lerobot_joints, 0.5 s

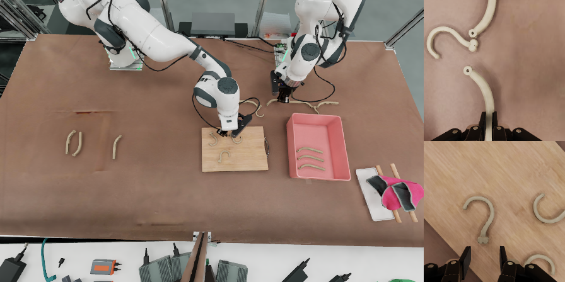R joints 42 58 16 -64 -19 128 11, 492 110 56, 9 10 -99, 75 -66 0, 41. L joints -6 -5 -18 -169 -2 161 65, 290 400 44, -5 1 -100, -100 -1 5, 11. Camera 839 27 932, -32 0 -95, -1 100 0
{"right_j1.pos": 42.2, "right_j2.pos": 58.2, "right_j3.pos": 15.8, "right_j4.pos": -64.4, "right_j5.pos": -18.5, "right_j6.pos": 128.2, "right_j7.pos": 11.1, "right_grip.pos": 47, "left_j1.pos": -6.2, "left_j2.pos": -4.9, "left_j3.pos": -18.2, "left_j4.pos": -169.5, "left_j5.pos": -1.7, "left_j6.pos": 161.4, "left_j7.pos": 65.3, "left_grip.pos": 12}

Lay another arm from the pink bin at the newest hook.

{"right_j1.pos": 42.2, "right_j2.pos": 58.6, "right_j3.pos": 15.9, "right_j4.pos": -63.6, "right_j5.pos": -18.5, "right_j6.pos": 127.9, "right_j7.pos": 10.9, "right_grip.pos": 47, "left_j1.pos": -6.2, "left_j2.pos": -0.5, "left_j3.pos": -18.4, "left_j4.pos": -169.5, "left_j5.pos": 0.8, "left_j6.pos": 166.6, "left_j7.pos": 62.4, "left_grip.pos": 0}
